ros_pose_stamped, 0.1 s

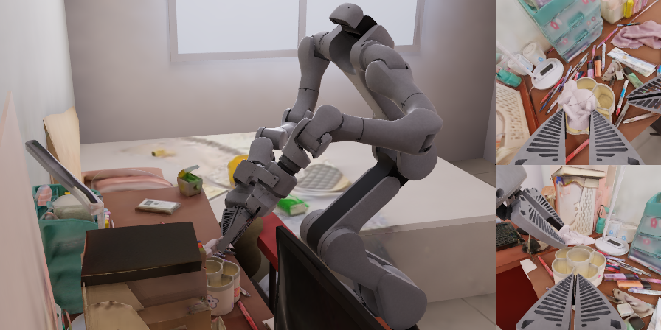R 561 368 119, 57 69 -45, 77 -64 0, 2. L 596 467 160, 61 -9 -79, -56 -76 -34, 42. Camera 988 1681 835, -33 -88 -34, -94 35 0
right_pose: {position: {x: 0.5606, y: 0.3676, z: 0.1187}, orientation: {x: -0.770, y: -0.361, z: -0.477, w: 0.222}}
right_gripper: {position: 0.0023}
left_pose: {position: {x: 0.5959, y: 0.4667, z: 0.1603}, orientation: {x: -0.882, y: 0.342, z: -0.316, w: 0.071}}
left_gripper: {position: 0.0425}

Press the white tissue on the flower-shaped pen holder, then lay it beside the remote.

right_pose: {position: {x: 0.5698, y: 0.3853, z: 0.1187}, orientation: {x: -0.769, y: -0.360, z: -0.479, w: 0.223}}
right_gripper: {position: 0.0032}
left_pose: {position: {x: 0.5959, y: 0.4670, z: 0.1604}, orientation: {x: -0.882, y: 0.342, z: -0.316, w: 0.071}}
left_gripper: {position: 0.0394}
